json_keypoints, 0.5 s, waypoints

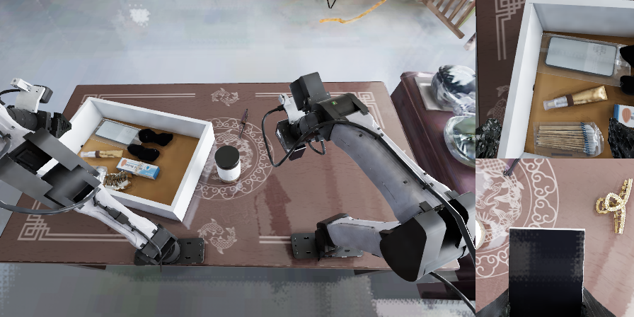R 270 -132 181, 41 16 -90, 33 -94 -1, 34. L 331 546 218, 56 -1 -83, -18 -98 -11, 85. Camera -119 13 746, 50 1 -87, -4 -100 -3
{"right": {"points": [220.5, -151.2, 288.6, 260.9, -107.0, 181.2, 278.7, -157.9, 180.5]}, "left": {"points": [263.3, 547.2, 317.7, 321.5, 494.7, 212.7, 340.0, 597.3, 224.1]}}

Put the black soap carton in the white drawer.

{"right": {"points": [200.8, -18.0, 330.4, 226.5, 31.1, 221.3, 255.1, -8.3, 221.1]}, "left": {"points": [274.1, 632.9, 241.0, 338.5, 580.2, 141.3, 369.4, 672.6, 162.1]}}
